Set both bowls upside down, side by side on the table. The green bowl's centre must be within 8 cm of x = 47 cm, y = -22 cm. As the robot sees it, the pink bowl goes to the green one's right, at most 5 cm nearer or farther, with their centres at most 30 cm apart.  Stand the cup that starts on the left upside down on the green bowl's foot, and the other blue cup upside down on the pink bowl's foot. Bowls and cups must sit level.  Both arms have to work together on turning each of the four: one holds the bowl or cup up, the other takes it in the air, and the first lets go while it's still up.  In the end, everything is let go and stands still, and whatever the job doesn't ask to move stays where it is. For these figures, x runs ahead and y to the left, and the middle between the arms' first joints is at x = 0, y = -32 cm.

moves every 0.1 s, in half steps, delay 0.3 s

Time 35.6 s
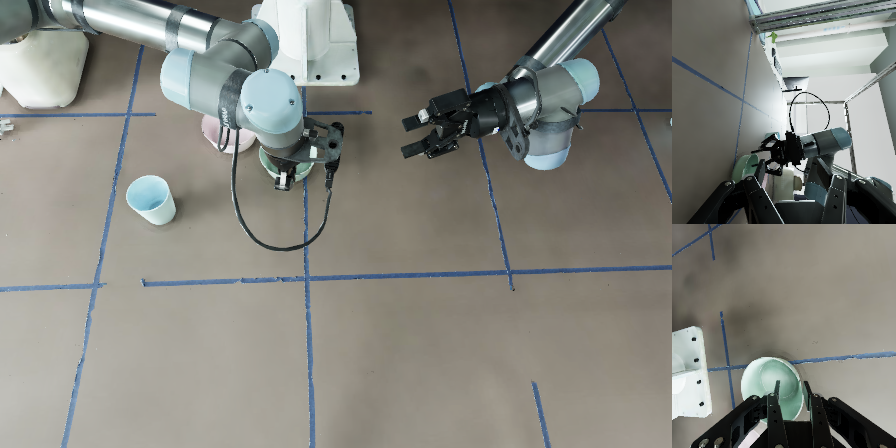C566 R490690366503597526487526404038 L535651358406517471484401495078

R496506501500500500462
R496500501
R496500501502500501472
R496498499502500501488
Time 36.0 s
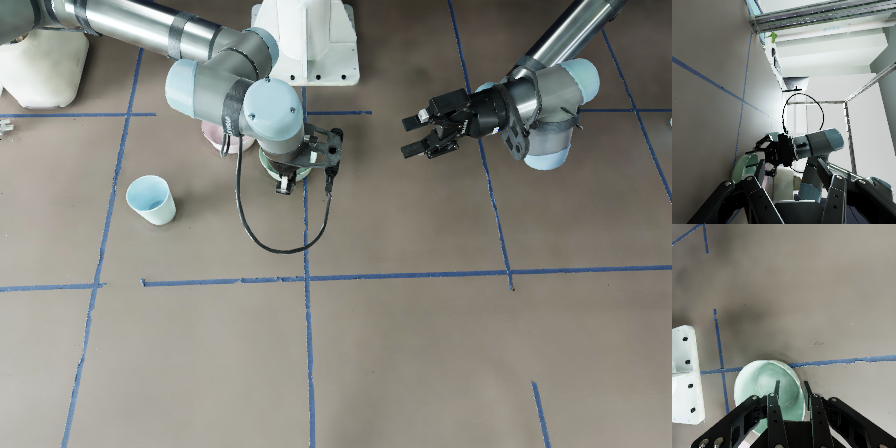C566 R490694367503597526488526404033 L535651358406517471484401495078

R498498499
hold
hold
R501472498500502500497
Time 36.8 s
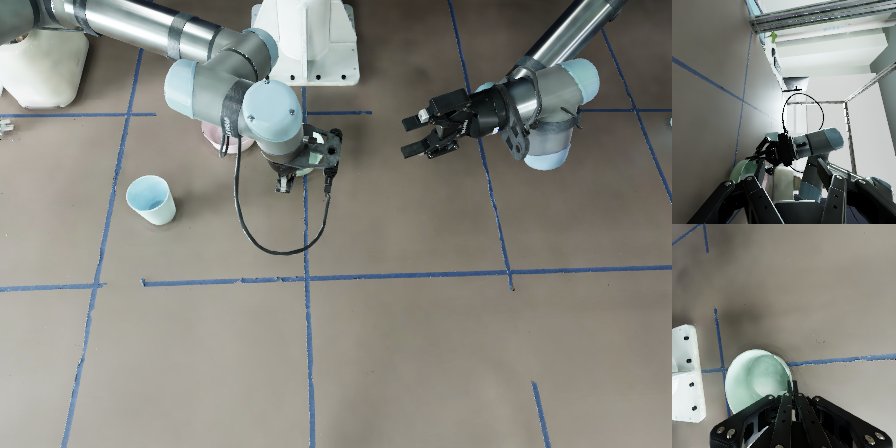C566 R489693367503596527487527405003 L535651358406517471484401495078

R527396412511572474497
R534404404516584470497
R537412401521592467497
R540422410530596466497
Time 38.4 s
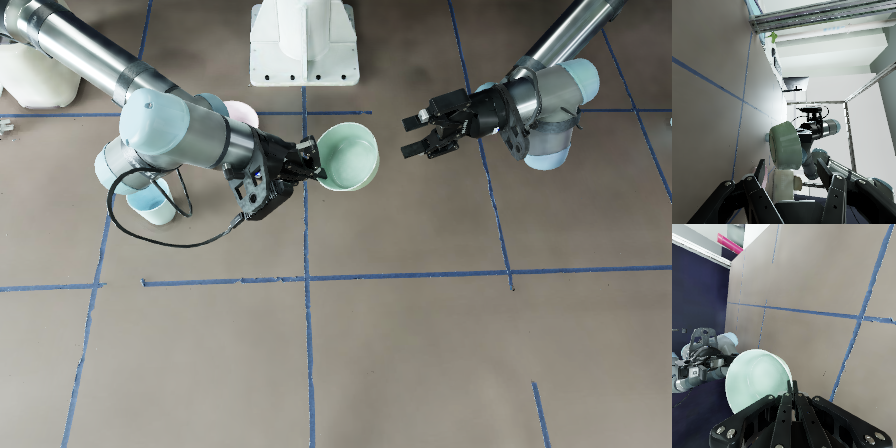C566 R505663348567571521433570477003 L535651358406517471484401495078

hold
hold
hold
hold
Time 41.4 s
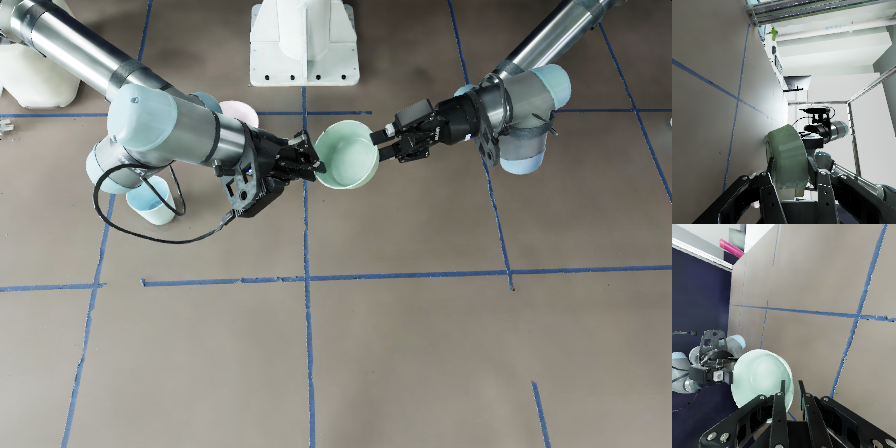C566 R502660348568570521433571479022 L523653355406518470483402495052

R341532618495514534500 L506524496419510457490
R340542629496516537500 L506528496404516447490
R339544632494516536500 L506530496393518440490
R339546632494516536500 L508532496390522437490
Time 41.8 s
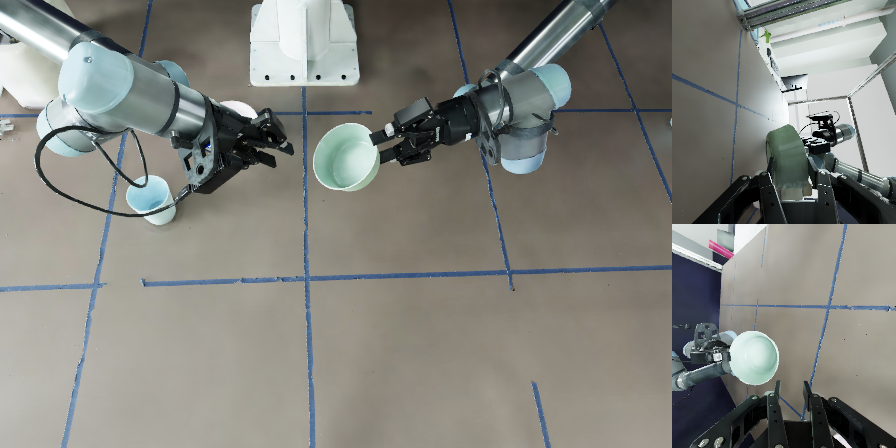C566 R485658355562576518426565481037 L524654354407520469477403507052

R338546634494516536500 L508534496389524434490
R338546634494516536500 L507534498390528432490
R338546634494518536500 L507536498390530430490
R344554630493518535500 L507536498391534428490
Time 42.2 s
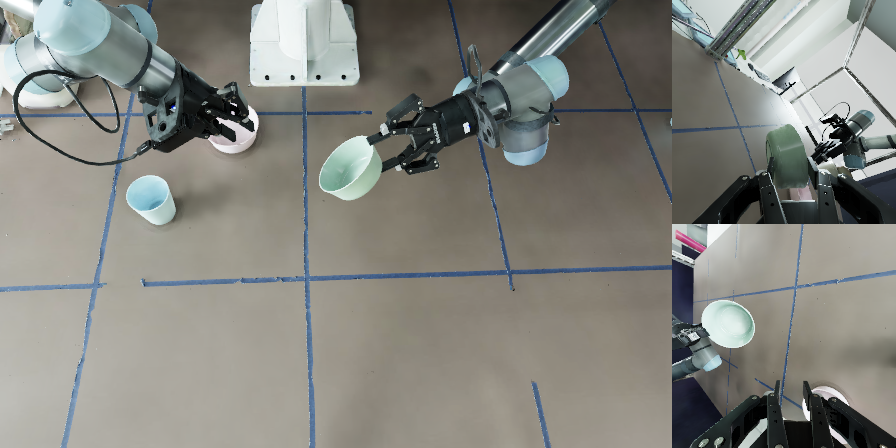C566 R467663371551585512416553485037 L524657354410528466458423548052

R348564625492518537500 L508536496393536427490
R379578599492516531500 L508538496395540428490
R406588574493514527500 L508538496398542427490
R441570546494510519500 L508540496400544425490
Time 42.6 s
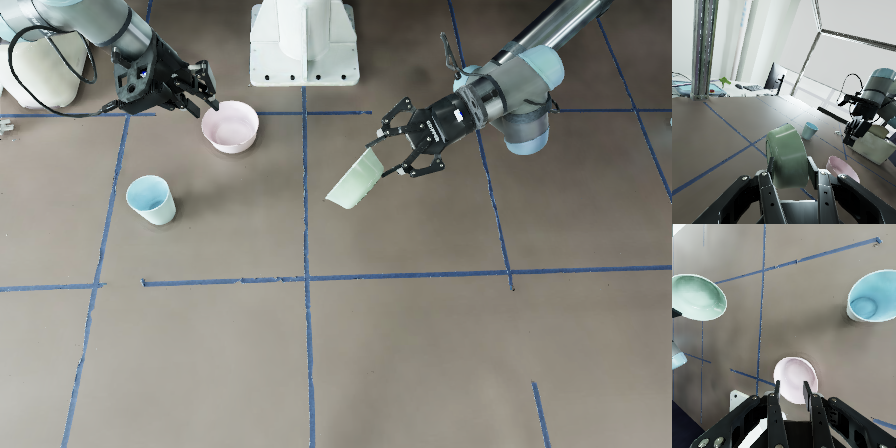C566 R448669387539592507409539491037 L525661353415536462450467580052

R464550526496506511500 L508540496402546426490
R480530515498502506500 L507542498407548425490
R489518509 L507542498409550424490
R492510504 L507546498411550425490
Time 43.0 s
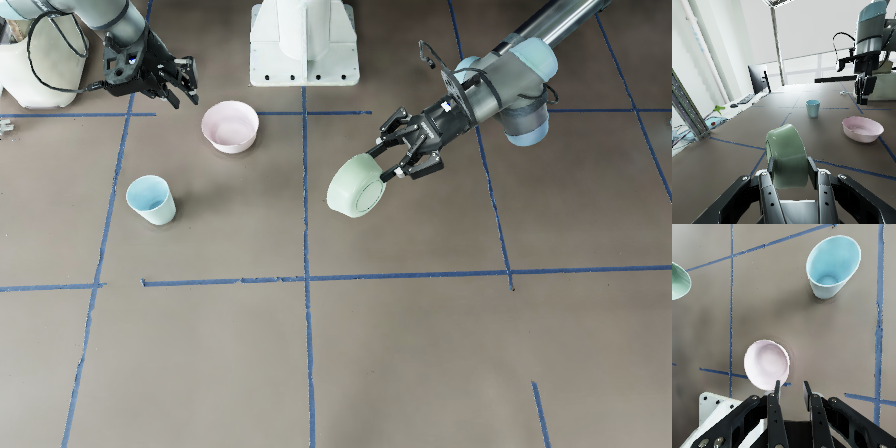C566 R436678396528596502404528495037 L526665353420544458463519591051

R495508503 L507548498415552424490
R496504501 L507552498419554425490
R497504501 L507556498421554426490
L507560498431550433490
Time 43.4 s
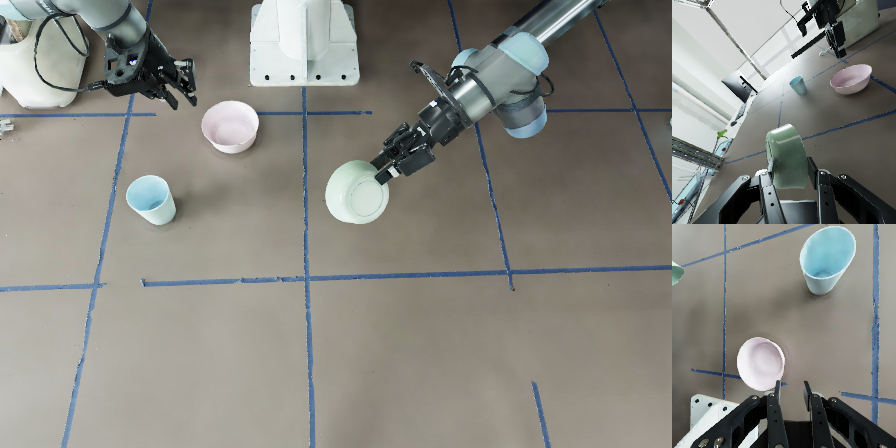C566 R434680398527596501404527496037 L527670353427551455493560580051

L505564497438546440490
L503552499457534457490
L503538499472522470490
L503524499485512482490
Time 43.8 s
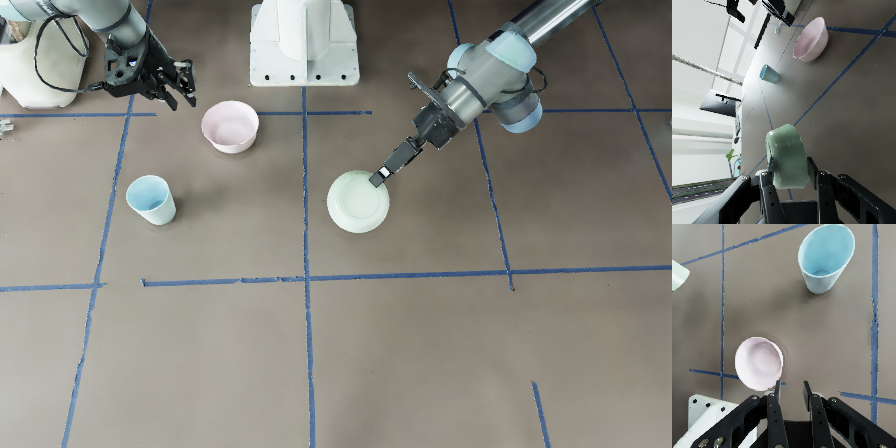C566 R434681398527596501404527496037 L527677352433557453530579554051

L502512501492506491490
L502508501
L502504501
hold
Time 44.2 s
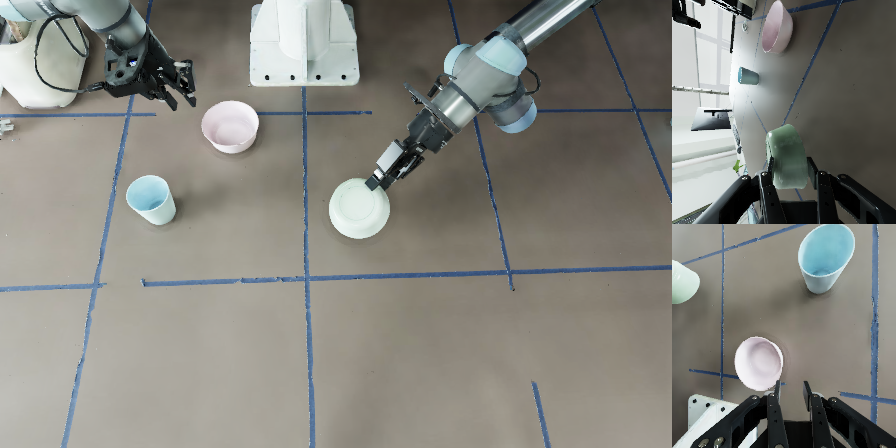C566 R434681398526596501404527496037 L528682352436560452547580538051

hold
hold
hold
R518508483 L500516500
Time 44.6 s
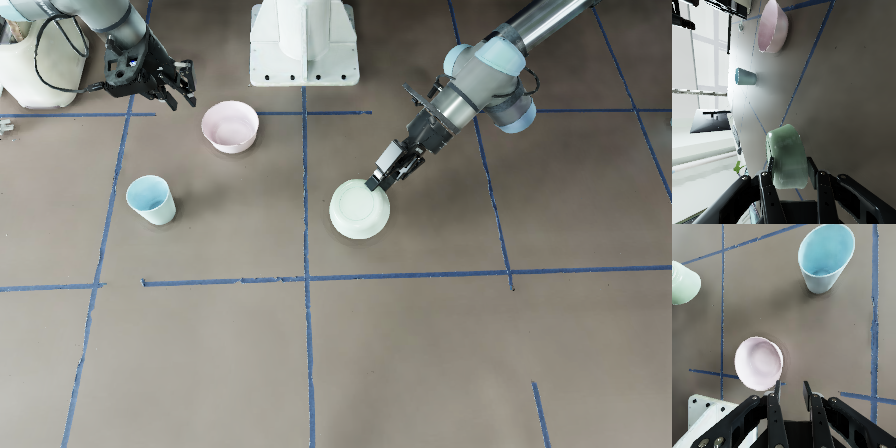C566 R434681398526596501404527496037 L528682352437560451548580536051

R538516466 L500530500
R545542464 L498538499
R547564467 L498538499
R541578478 L498530499
R535586488 L498522499
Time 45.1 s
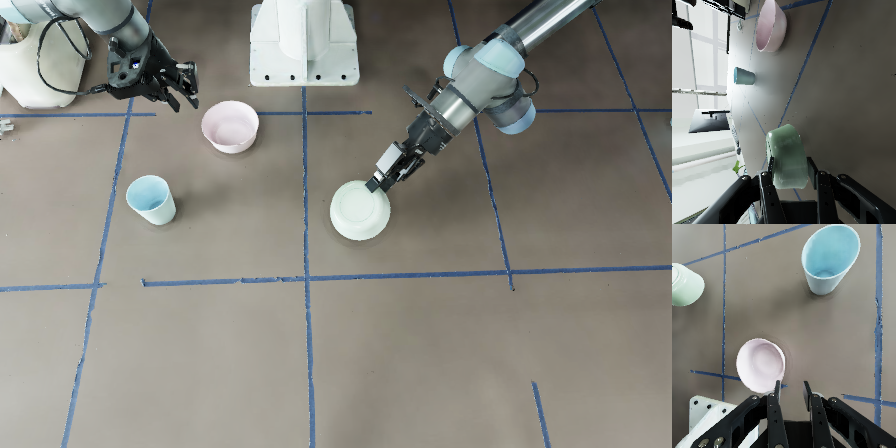C566 R436682396527596501404527495037 L528684352437561451548580537051

R525572494 L498514499500500500514
R517556499 L498508499500500500514
R508534501499502502462 L498508499500500500514
R504518501499502502462 L498510499500500500514
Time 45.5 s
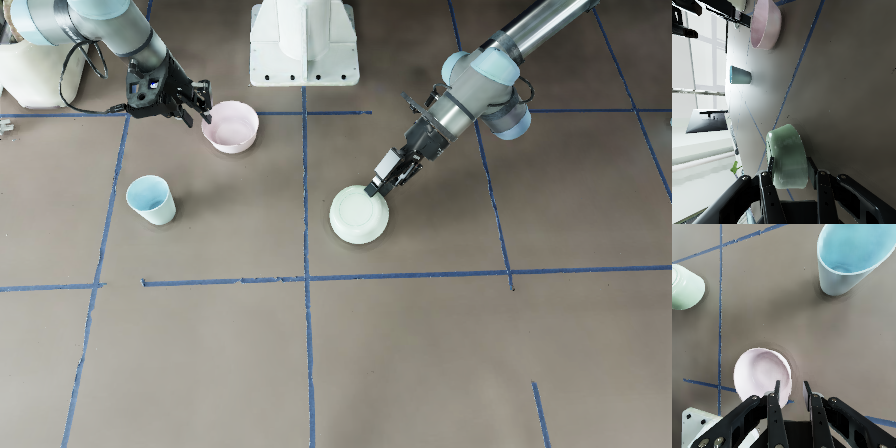C566 R441690393527596501404527495037 L528688352437561451548580537051

R500506500499502502462 L499516502500500500514
L497516501
R497500501500500500472 L497512501
R497498501500500500488 L498508499
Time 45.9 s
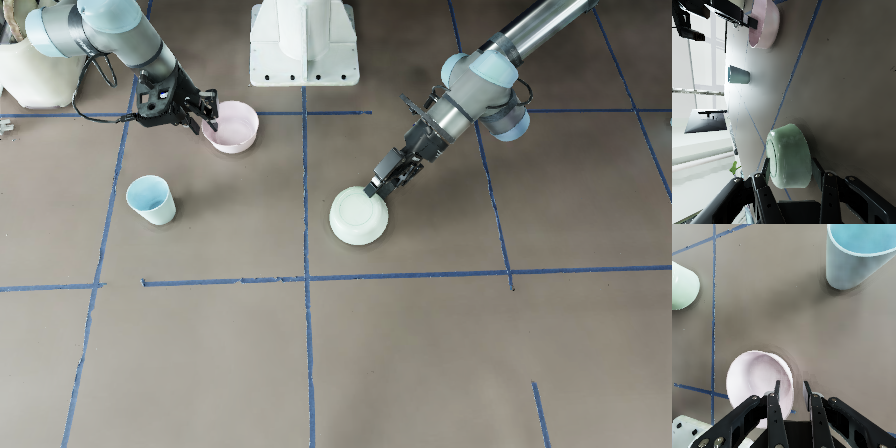C566 R443695393526596501404526496032 L528689352437561451548579537064

hold
hold
hold
R500476500 L510498508
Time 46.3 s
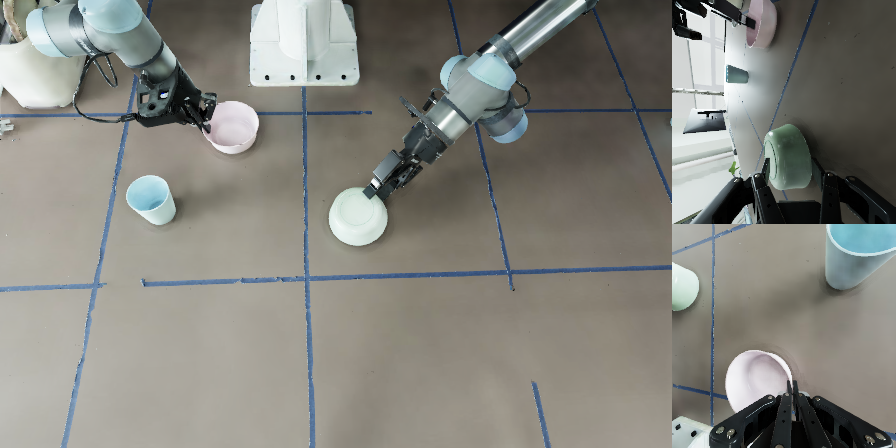C566 R443695393526597501404526496003 L528691352437561451548579537065

R501452498 L520498517
R513422479502496492496 L530478531499502502516
R526400460506490483496 L538456544499504504516
R546398431507484471496 L501426549493512515516
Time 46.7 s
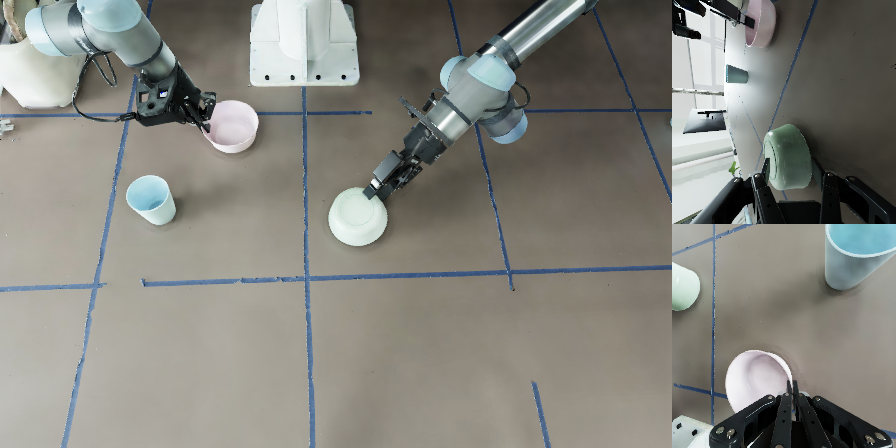C566 R443694393526596501404526496003 L528691352437561451548580537065

R562402407511478459496 L460402550490520524516
R574408390510474451496 L417386547486526531507
R580416379511472447496 L387376543482530536500
R582418373510472444496 L369370541481534540500
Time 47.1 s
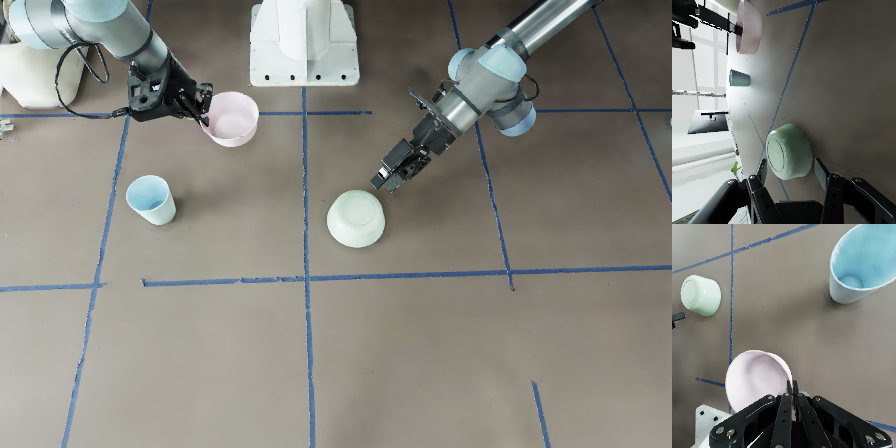C566 R445683389532595504406532493003 L531687357435559452547581535077

R583418369508472444496 L360368541478534541500
R575426381507476447496 L359370540477534543500
R565434391505478453496 L359372540477534543500
R545452422503484465496 L372384536479530539500
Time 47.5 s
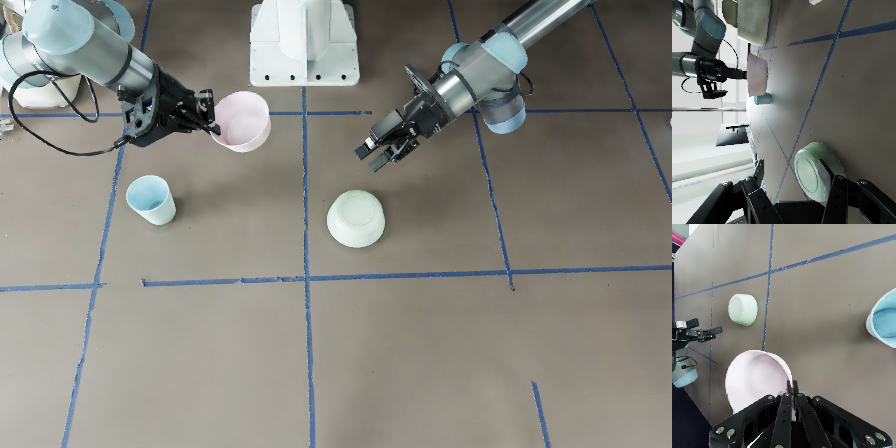C566 R455673375551585513416552486003 L519673362422545457538589524080

R527470450503490478496 L387398530482526534500
R514484471502494488496 L419428522488518523500
R507492485 L449454515492512516500
R502496492 L472474508495506509500
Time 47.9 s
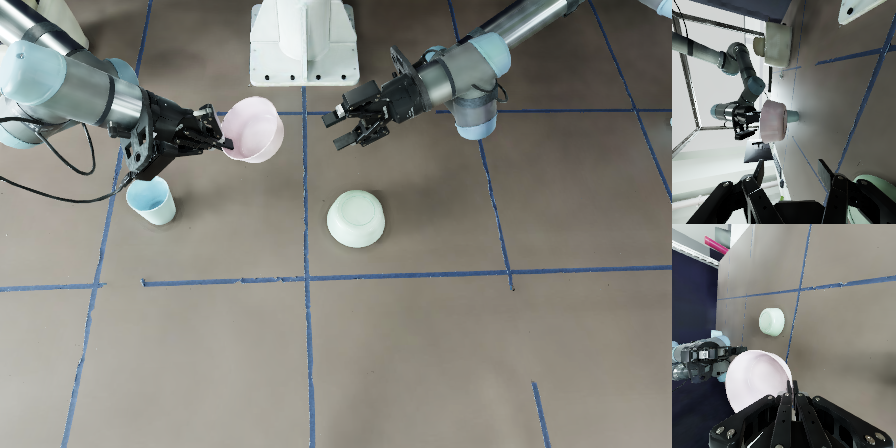C566 R463665362565573520430568480003 L502658366410527465525596511080

R502498494 L486486504497504503500
L493494502
L497496501
hold
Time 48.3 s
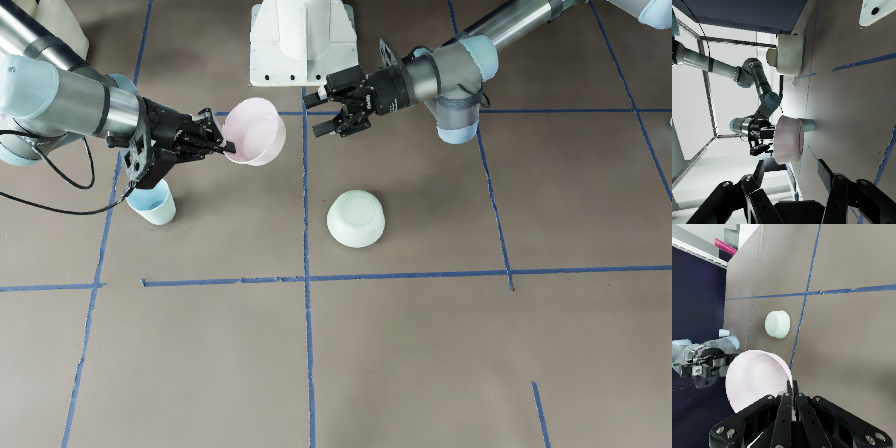C566 R465664360568570522433571479003 L495651368406518470517598506080

hold
hold
hold
L480502489
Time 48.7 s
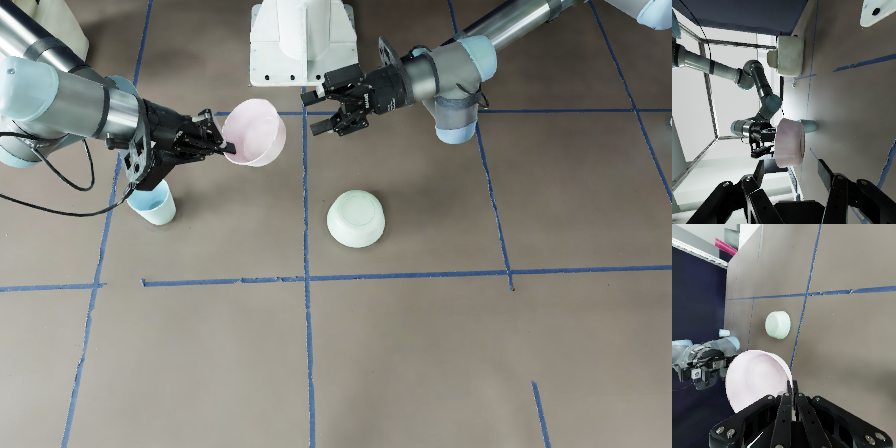C566 R465663360568570522433571479003 L494651369406518471517598505080

L458506482
L439510476
L425516473
L435514479
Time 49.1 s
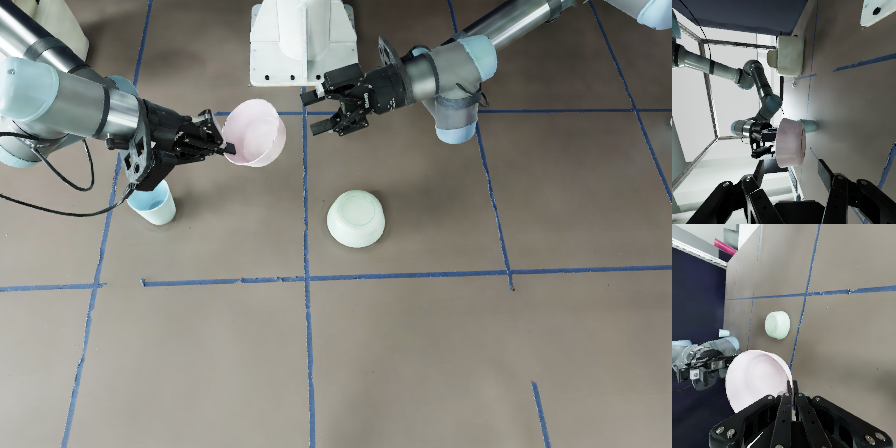C566 R465664359568570522433571479003 L493650368406518471517598505080

L451512484
L470508490502500501460
L486506498502500501460
L494504500502500501460
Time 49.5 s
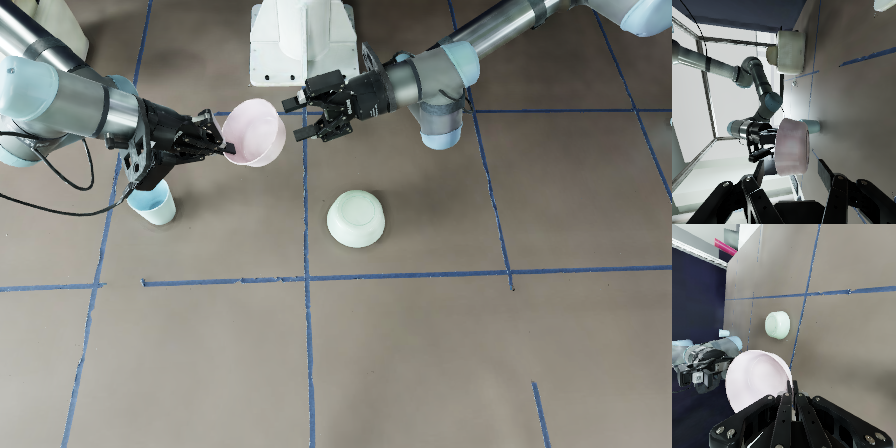C566 R465664359568570522433571479003 L486651365406518471517598505080

L497504501
L499502502500500500460
L499502502500500500460
L499502502500500500460
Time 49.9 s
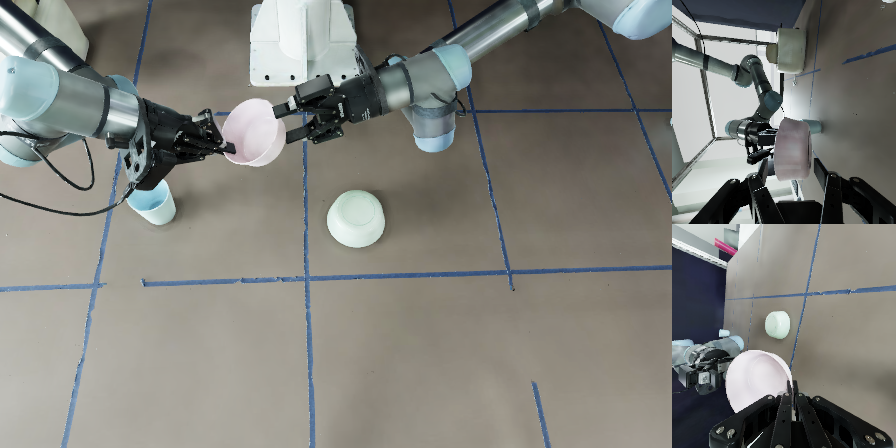C566 R465664360568570522433571479003 L483652364406518471517598505063

L499502502500500500460
L499502502500500500460
hold
hold
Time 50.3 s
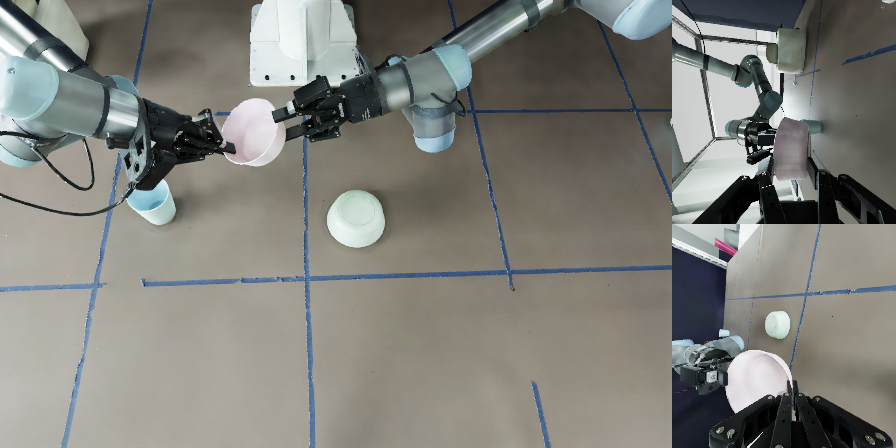C566 R465664360568570522433571479003 L483652365406518471517598505052

hold
R500500500500500500518
R500500500500500500518
R500498500500500500518
R500498500500500500518
R483482494500500500512
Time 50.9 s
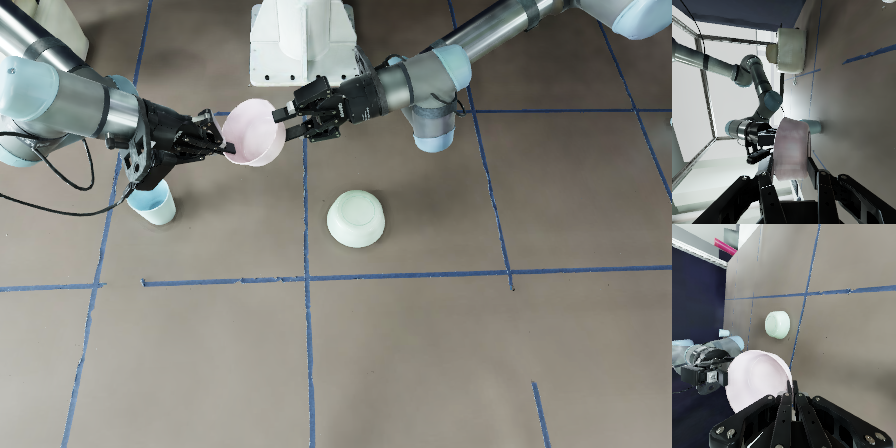C566 R465664360568570522433571479003 L483652365406518470517598505052

R466466489
R430448481498502506513
R399436473498504512513
R371456470497510528512 L501502496516494503490
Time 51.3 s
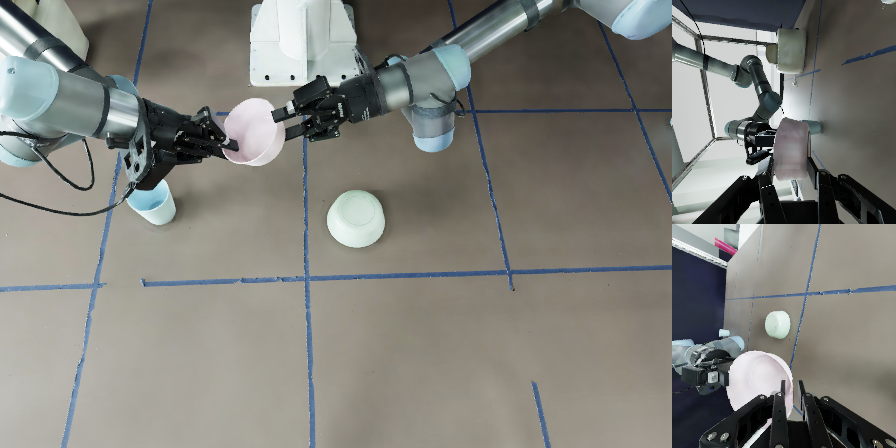C566 R464663360568570522433571479021 L483652365406518471517598506052

R350480470495514542512 L502506494534488507490
R337504470493518553505 L503512490561476512490
R328520471493522561500 L504520489584468515490
R322528471490524564500 L504524487599460520490
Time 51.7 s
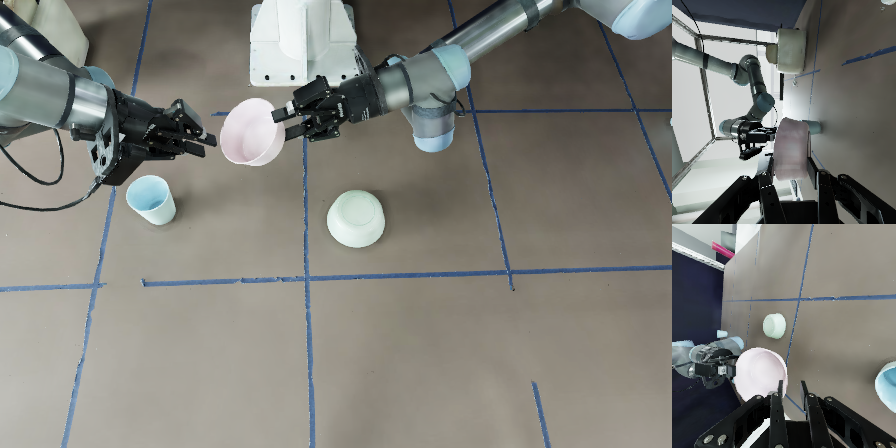C566 R454657357564574520429567480031 L483652365406518470517598507052

R320532472489524566500 L505528485608456523490
R323544474487524565500 L505528485611452526490
R329554476488526563500 L503528484613448529490
R363570480488522555500 L503528484611446532490
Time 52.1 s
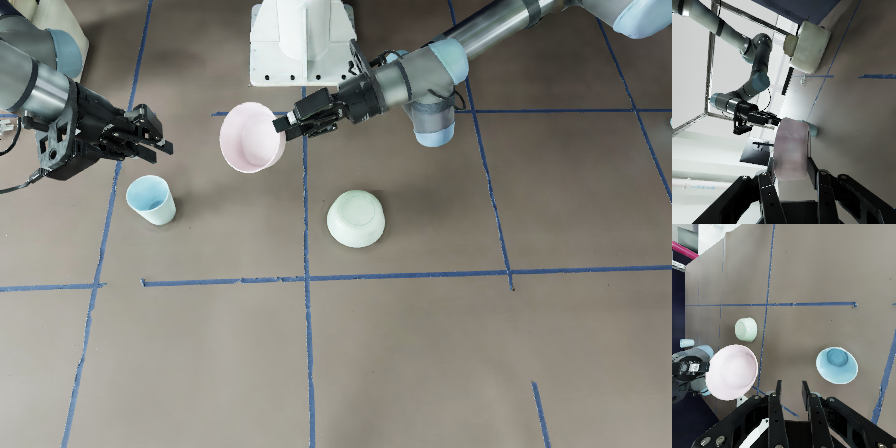C566 R435659353547588513414548485034 L483654363409523466509592539052

R395582487489518545500 L503528484611442534490
R433566493493512529500 L505528485608440536490
R461546496496506518500 L505530485608438537490
R477528499497504510500 L505530485605436539490
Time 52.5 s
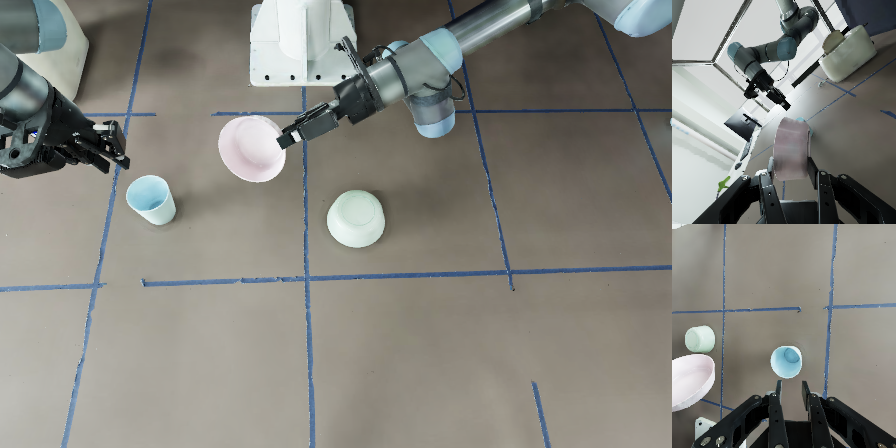C566 R415665350523597504403524493034 L484658361414530460487564576052

R487516500498502506500 L505530485603434540490
R492510499 L505530485600432543490
R494506500 L505532485597430544490
R496504501 L505532485594428546490
